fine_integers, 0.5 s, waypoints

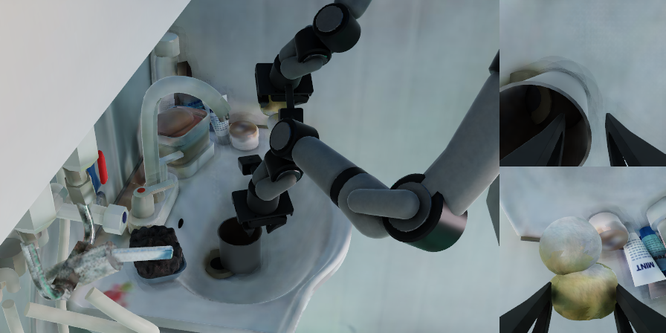R 438 -174 264, 24 -50 -83, 94 32 7, 48. L 445 -8 77, 11 -29 -95, -92 -40 1, 34. Camera 312 909 830, 14 -82 -55, -99 -16 0
43810,-17384,26441,15343,21015,-3752,4837,44476,-791,7714,24596,-16062,3796,3405

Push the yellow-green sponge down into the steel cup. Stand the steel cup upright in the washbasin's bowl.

43811,-17386,26437,15341,21014,-3747,3754,44480,-715,7742,24595,-16062,3796,8983
